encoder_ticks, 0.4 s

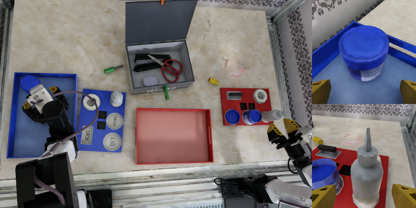R joints -68 89 18 17 -76 -53, 235 -446 80, 95 24 -21, 25 -97 1, 60. L joints 14 99 23 46 -22 -10, 359 441 45, 72 53 -45, 58 -82 -4, 73. Camera 153 202 860, 20 -19 -96, -5 -98 19
1280,3055,2256,2238,1180,1443,60,2206,3172,2310,2577,1798,1934,73

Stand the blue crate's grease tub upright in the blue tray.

1280,3055,2256,2238,1180,1443,60,2215,3232,2284,2745,1795,1944,74
